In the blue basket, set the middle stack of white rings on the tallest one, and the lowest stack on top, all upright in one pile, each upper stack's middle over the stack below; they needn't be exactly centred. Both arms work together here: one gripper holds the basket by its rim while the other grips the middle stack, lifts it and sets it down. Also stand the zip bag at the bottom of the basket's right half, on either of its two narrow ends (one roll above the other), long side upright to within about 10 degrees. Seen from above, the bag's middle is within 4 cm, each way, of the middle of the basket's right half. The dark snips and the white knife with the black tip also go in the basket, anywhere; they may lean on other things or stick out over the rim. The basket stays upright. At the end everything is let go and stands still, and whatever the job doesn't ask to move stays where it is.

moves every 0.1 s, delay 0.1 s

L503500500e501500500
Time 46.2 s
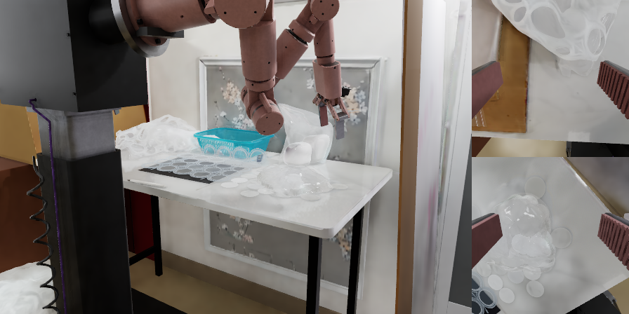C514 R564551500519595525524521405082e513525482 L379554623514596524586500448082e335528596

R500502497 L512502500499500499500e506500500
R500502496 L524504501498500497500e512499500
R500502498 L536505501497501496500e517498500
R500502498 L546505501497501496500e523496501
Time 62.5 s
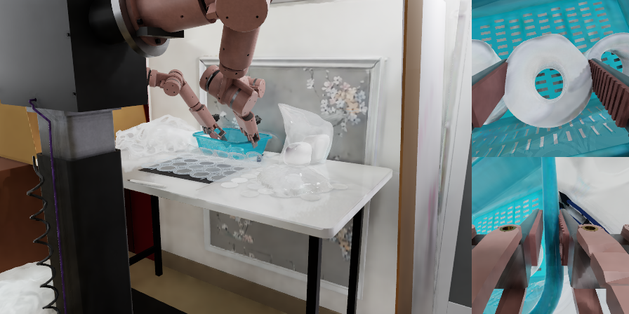C514 R517580609521569569559547434014e489515487 L488585631549581533556500417059e384510586

hold
hold
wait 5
L501487501e500496503
L502459501e499489510
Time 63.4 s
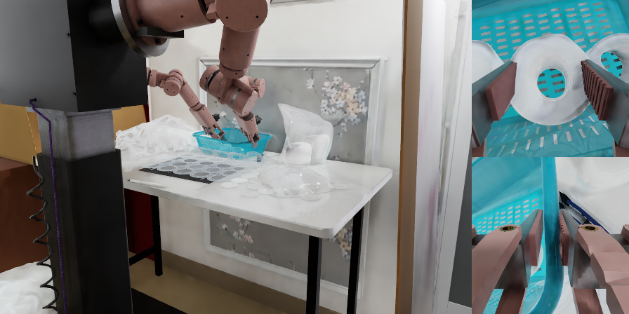C514 R517580609521569569559547434014e489515487 L488585631549581533556500417052e384510587

L502438501e498484514
L501447500e498486512
L500476500e499493506
L500496501
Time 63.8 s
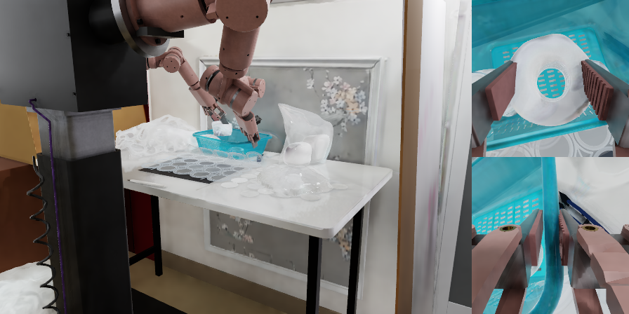C514 R517580609521569569559547434014e489515487 L488565630549580533556500417052e384505591

hold
hold
hold
hold
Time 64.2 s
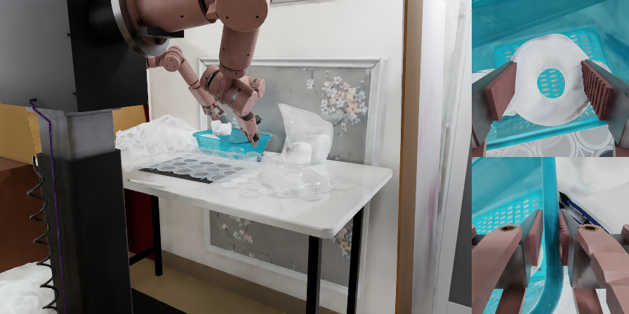C514 R517580609521569569559547434014e489515487 L488565631549581534556501417052e382505592

L488506516e490503508
L467516545e472508521
L460518553e468508522
L477510529e483503511
L495502507
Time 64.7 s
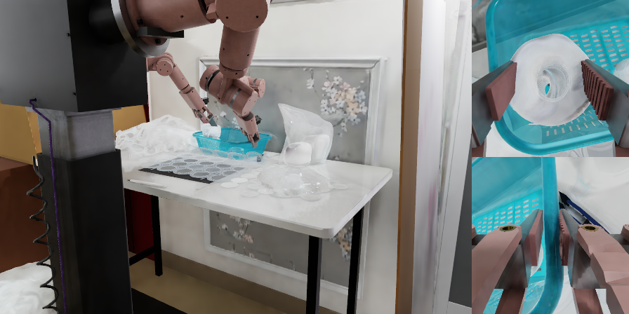C514 R517580609521569569559547434014e489515487 L476570646548581534557501418052e374507598

hold
hold
hold
L500500499500500500517
L500500500500500500517
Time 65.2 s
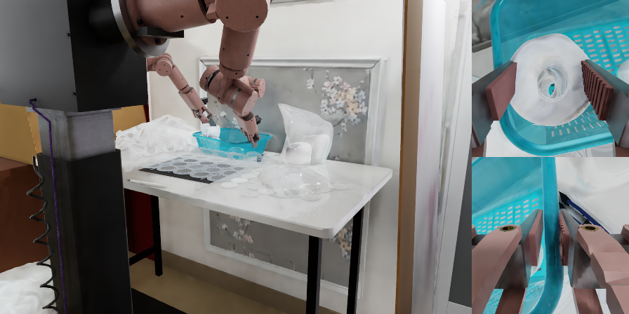C514 R517580609521569569559547434014e489515487 L476571647548581534557501417054e374507598

L500500500500500500512
hold
hold
hold
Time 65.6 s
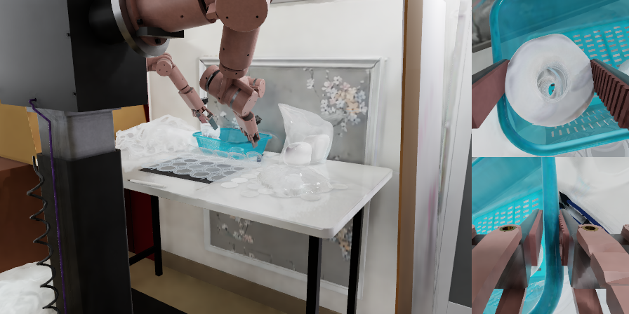C514 R517580609521569569559547434014e489515487 L476571647548581534556501417068e373507598

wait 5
L499498498e498501501
L495491491e494504502
L491484483e489507504
L486480479e485508505
L483480478e484508505
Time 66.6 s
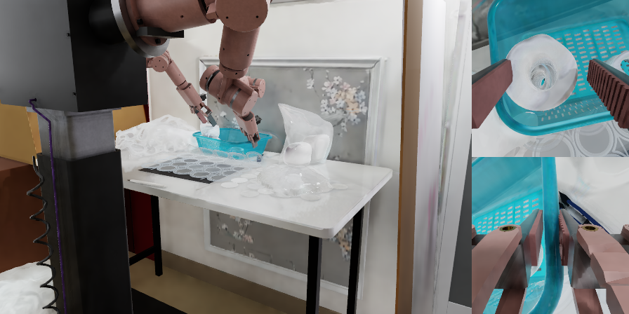C514 R517580609521569569559547434014e489515487 L474565641549581533556500417068e371509599

L483483482e486507504
L488489488e491505502
L495496495e496502501
hold
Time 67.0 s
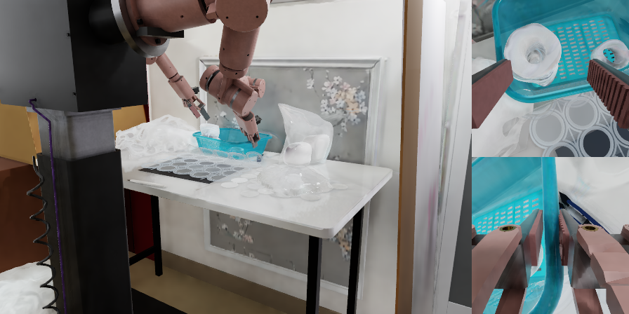C514 R517580609521569569559547434014e489515487 L468559634549581533556500417068e366512601

hold
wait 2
L507504497499498499500e505502496
L526513486498495496500e517507484
L546520470498494493500e529512471
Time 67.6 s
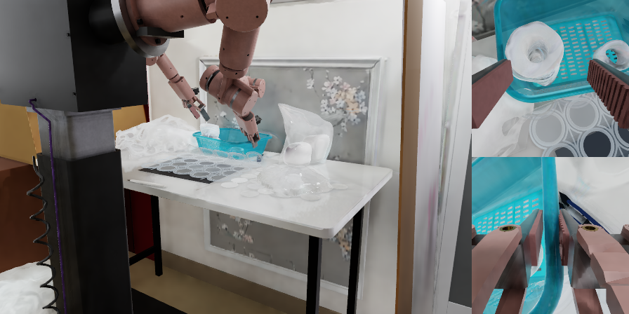C514 R517580609521569569559547434014e489515487 L470561634549580534559499419068e368512599

L554522457498495492500e534512463
L550518454498497492500e530509464
L533511466498499495500e519505475
L513504485e508502490
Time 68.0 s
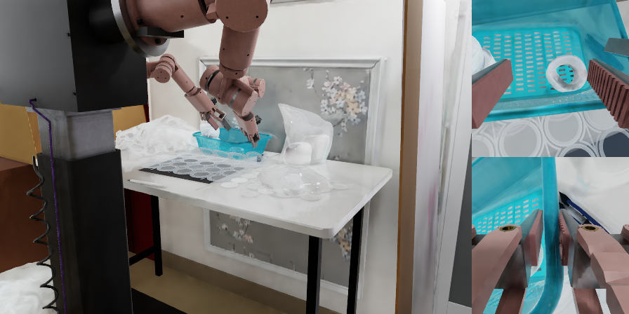C514 R517580609521569569559547434014e489515487 L490568618555575536563490423068e379516586

L503501496
hold
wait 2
L502503501e501500499
L509511502e506498495
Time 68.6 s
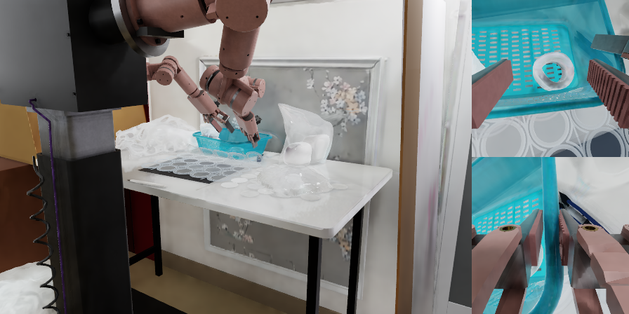C514 R517580609521569569559547434014e489515487 L492569616556575535563489423068e381517584

L514520502e511495491
L515525502e513494489
L512523501e512494489
L507515500e507497493
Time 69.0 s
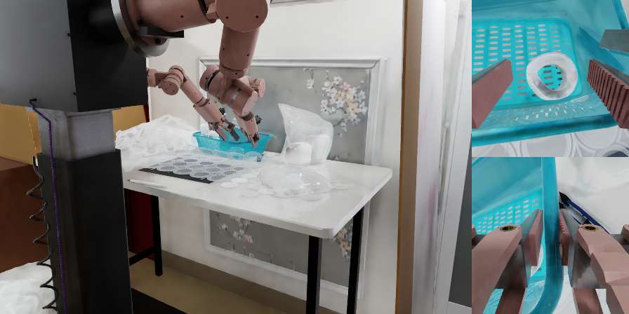C514 R517580609521569569559547434014e489515487 L497578617556575535563489423068e386514580

L503505499e503499497
hold
hold
hold
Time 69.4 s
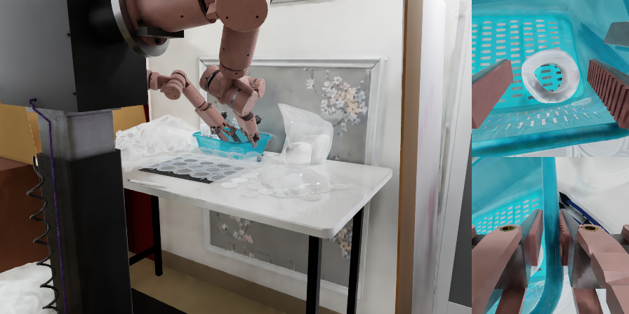C514 R517580609521569569559547434014e489515487 L499581617556575535563489423068e388514579

hold
L502503500e501500499
L505509502e506495496
L507515503e511490493
L507517503e513487491
L505514503500501500500e512488492
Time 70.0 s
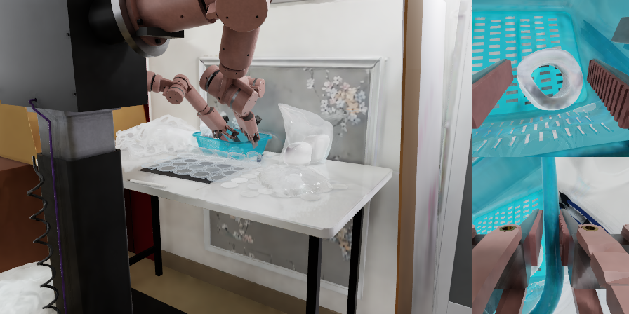C514 R517580609521569569559547434014e489515487 L501585618556575535563489423068e391511577

L502509503e507492495
L500503501e503497498
hold
hold
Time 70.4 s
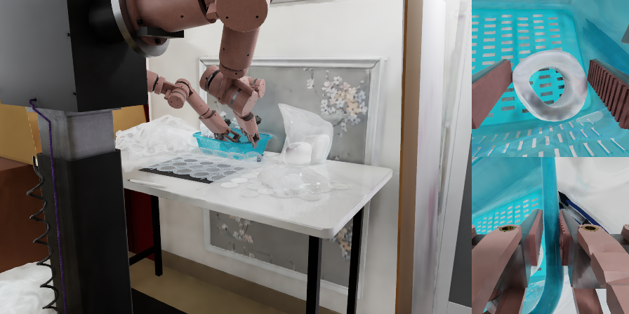C514 R518580608521570569559547434014e489516487 L502587619557575535563488423068e394507575

hold
hold
L500501500500501500477
L500501500500501500477
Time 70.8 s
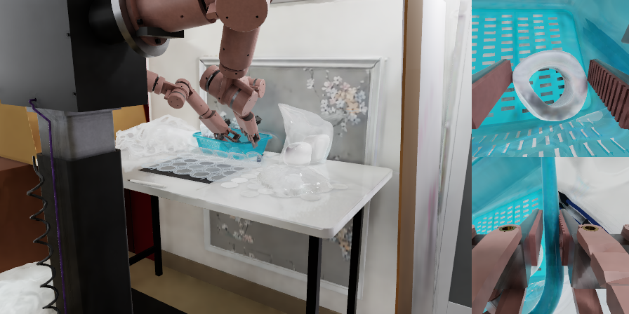C514 R518580608521570569559547434014e489516487 L502587619557575535563488423068e394508575

L500501500500500500484
hold
hold
hold
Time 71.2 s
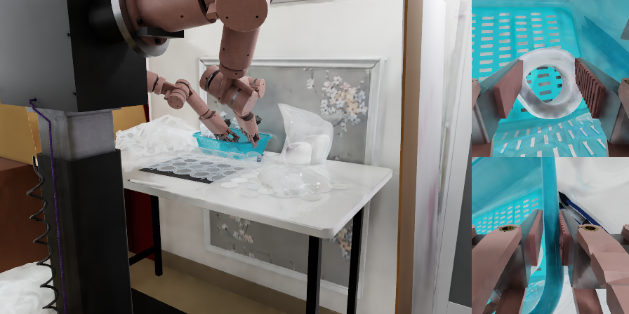C514 R518580609521570569559547434014e489516487 L502588619557575534562488423046e393508575

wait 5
L499497501e499500501
L499489504e496501505
L497479508499499500500e494501509
L495469512e491503512
L492461515e488503514
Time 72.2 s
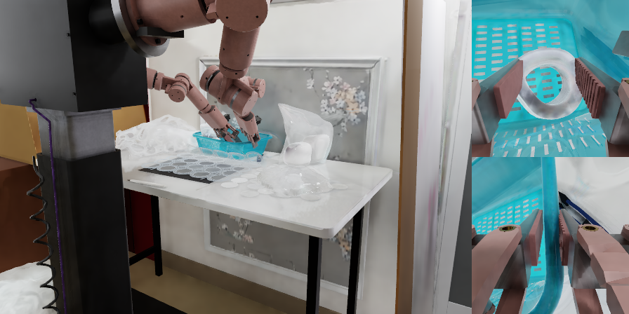C514 R518580609521570569559547434014e489516487 L502581621556575534563488423046e391509577

L487457517e487504516
L483455517e486503515
L482459515e487503513
L484467512e490502510
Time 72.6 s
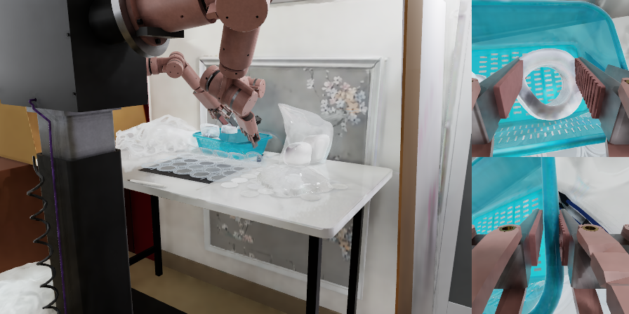C514 R518580609521570569559547434014e489516487 L496564627556575534563488423046e386510583

L489480508501501500500e494501506
L496493503e497501503
hold
hold
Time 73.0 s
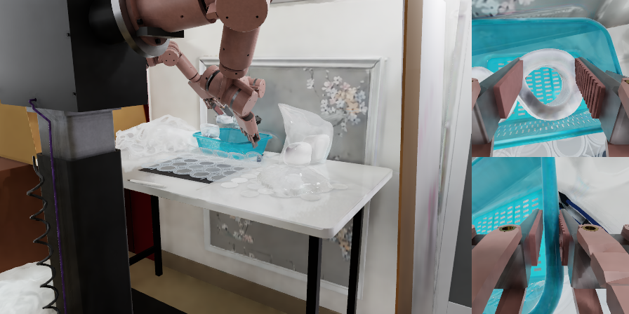C514 R518580609521570569559547434014e489516487 L492556630557575534562488422046e383511586

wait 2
L484507518499499500500e487506509
L453517551e461515525
L444518558e455515528
L468509532e475508514
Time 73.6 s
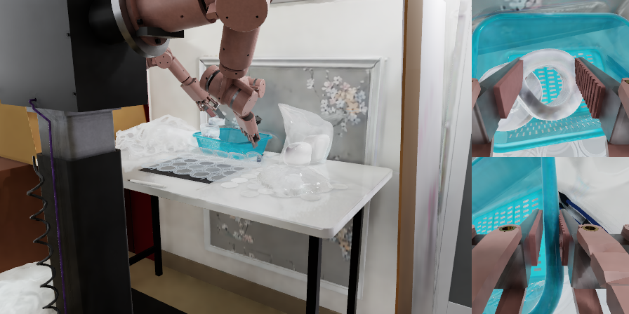C514 R518580609521570569559547434014e489516487 L480561642556575534563488423046e376514591

L494501506
hold
hold
hold
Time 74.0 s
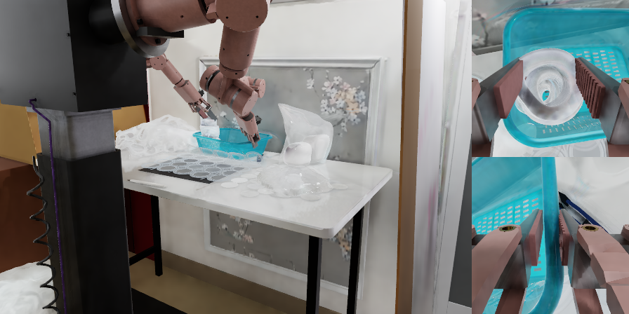C514 R518580609521570569559547434014e489516487 L475562647556576534563488423046e370515594

hold
L500500500501500500523
L500500500501501500523
L500501500500501500516
hold
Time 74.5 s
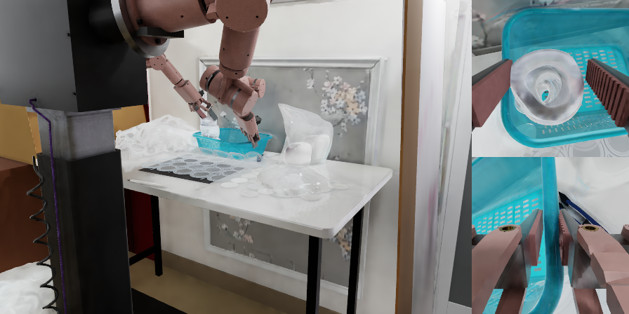C514 R518580609521570569559547434014e489516487 L475562647556575534563488423067e370516594

hold
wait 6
L499495497e499500500
L494481490e497501501
L489468483e495502502
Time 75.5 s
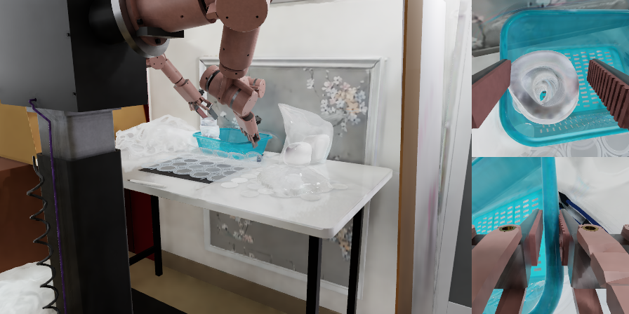C514 R518580609521570569559547434014e489516487 L476561646557575534562488422068e370516594

L484463479e494502503
L482466480e494502503
L487478487e496501502
L495492496e498500501
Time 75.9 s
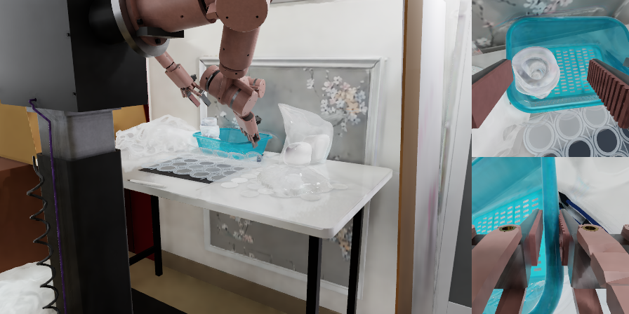C514 R518580609521570569559547434014e489516487 L469546637557575534562488422068e368517595

hold
hold
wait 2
R500500500500501500540
R499500500500501500540
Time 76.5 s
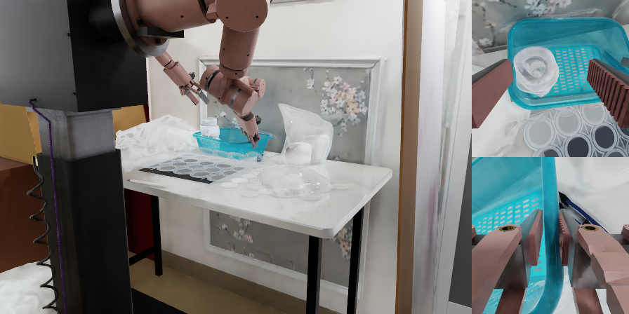C514 R518580608521569569557548434017e489516487 L468545637557575534562488422068e367517596

R499499500500499499540
R500500500500499499540
R500500500500500500529
R500500500500500500517
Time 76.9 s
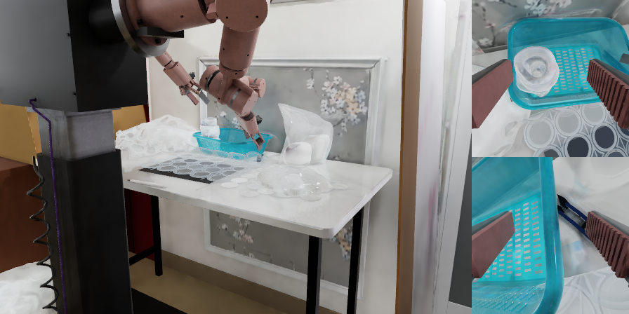C514 R518579609522569569557548434071e489516487 L468545637557575534562488422068e367517596

hold
hold
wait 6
R501498498e499501499
R503492495e496504496
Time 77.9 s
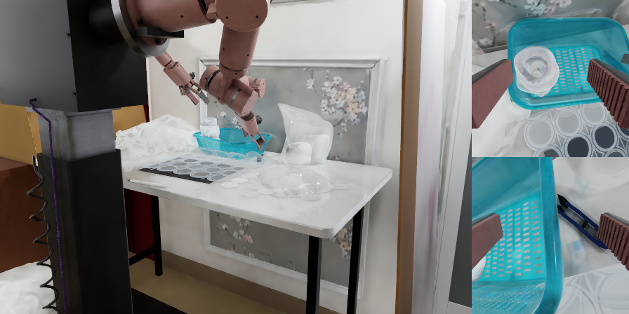C514 R518580609522569569557548434081e489516487 L468545637557575534562488422068e367517596

R504485490499501499500e493507493
R503478485e491509490
R499472483e489510488
R496471481e489510487
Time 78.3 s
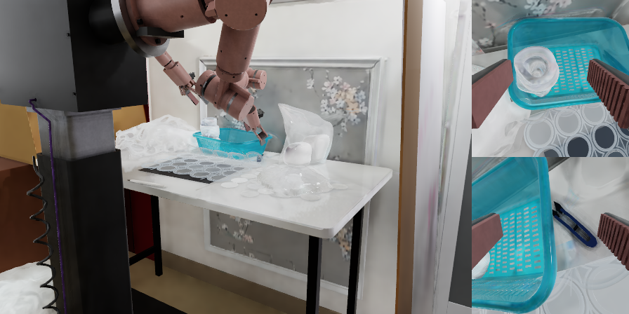C514 R520572603523570568557547433081e485519483 L468545637557575534562488422068e367517596

R493472481e489509488
R493477484501499501500e491507490
R495485490e494505493
R498494496e498502497
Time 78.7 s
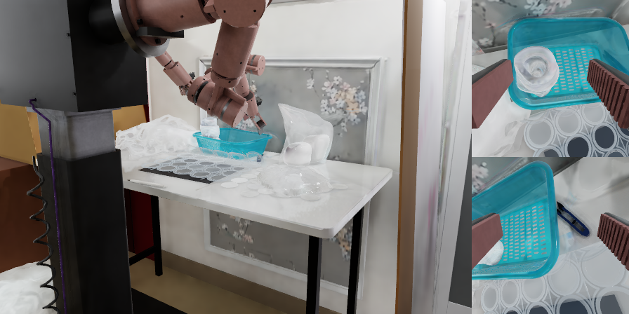C514 R517561596522569569557548433081e482522479 L468545637557575534562488422068e367517596

hold
hold
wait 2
R502501500500499499500e503502500
R509502501498495496500e513504501
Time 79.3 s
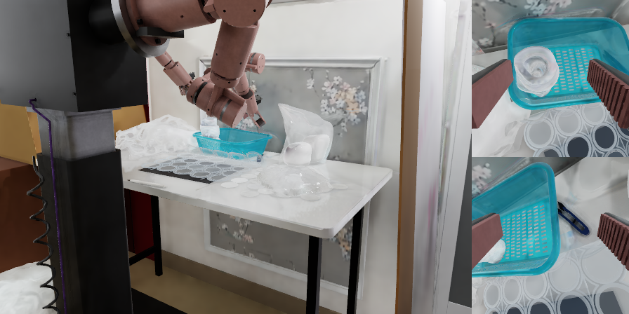C514 R517560596522569569558548434081e483522479 L468545637557575534562488422068e367517596

R519504501496490493500e527506504
R529503500495486490500e539507505
R537501498494484488500e549506505
R544498496493482487500e556502505
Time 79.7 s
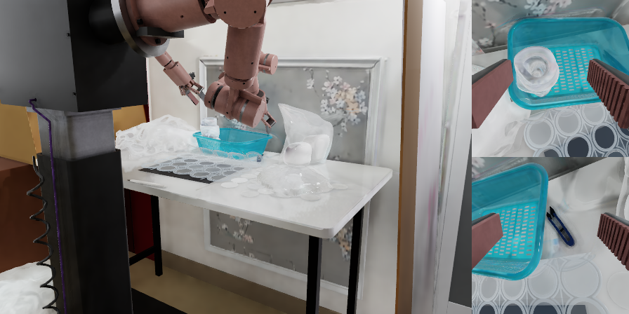C514 R525562596518571568573536443081e494524480 L468545637557575534562488422068e367517596

R550495493492480486500e560496504
R554491489492480486500e562491502
R554486486493482487500e559488499
R549483484494484489500e553485496
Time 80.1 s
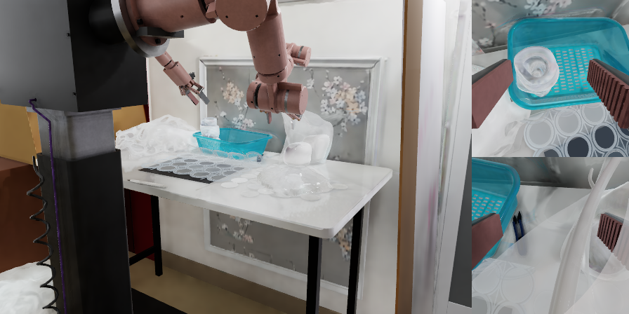C514 R542561593513575564591517462081e516524482 L468545637557575534562488422068e367517596

R542483484495486491500e545485495
R532485487497490493500e533487495
R520490492498495496500e519492497
R508496497e507496499
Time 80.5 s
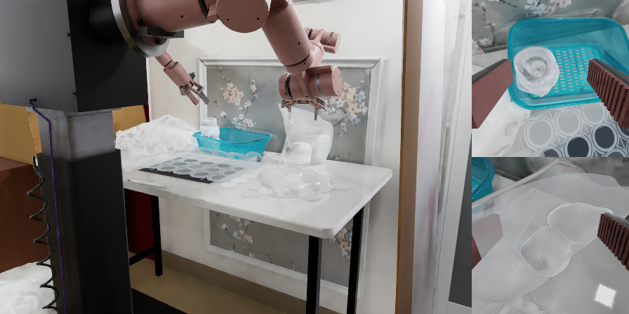C514 R560554586510579561598501482081e535518480 L468545637557575534562488422068e367517596

R502499500
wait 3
R499501500e500501500
R498505499499503502500e497500501
R495509499497508503500e494498505
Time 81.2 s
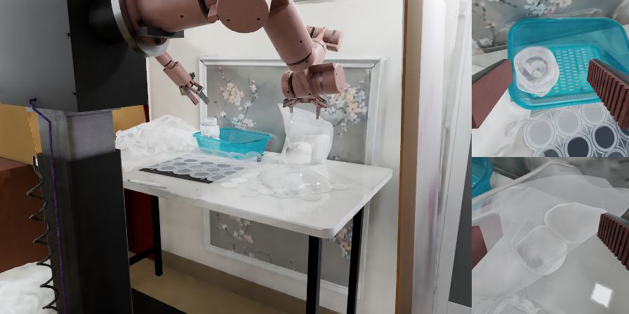C514 R560553586510579560599500484081e536517480 L468545637557575534562488422068e367517596

R493512499496511504500e491496507
R491514499495513504500e488495509
R490515498495516503500e486494511
R490513497495517502500e484493511
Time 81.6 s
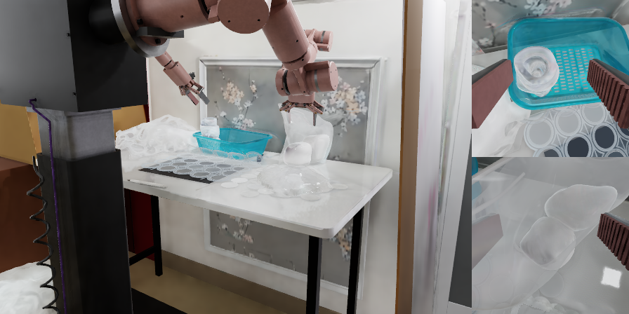C514 R558559585516584553593504465081e532515483 L468545637557575534562488422068e367517596

R491511497496518501500e483492512
R491508497497519500500e483491511
R492505497498519499500e483491511
R494501497499517498500e483491510
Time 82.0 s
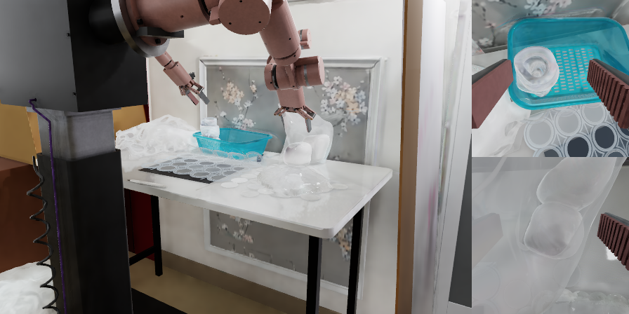C514 R555564583528587541579503439081e525512487 L468545637557575534562488422068e367517596

R495498498501515497500e485492508
R497496498502514496500e487493506
R498495499502511496500e488494506
R498495500502508497500e491494505
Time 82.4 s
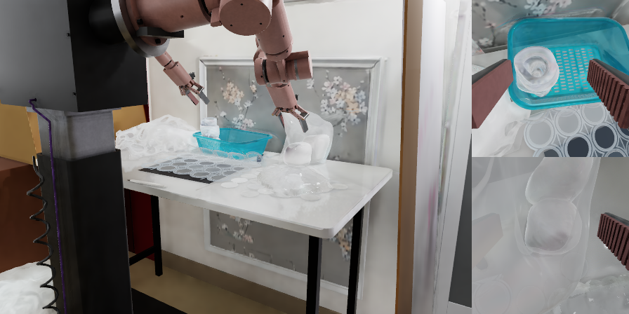C514 R554563582541584534563501422081e520509490 L468545637557575534562488422068e367517596

R499497500501505498500e495496503
Re498498502
hold
hold
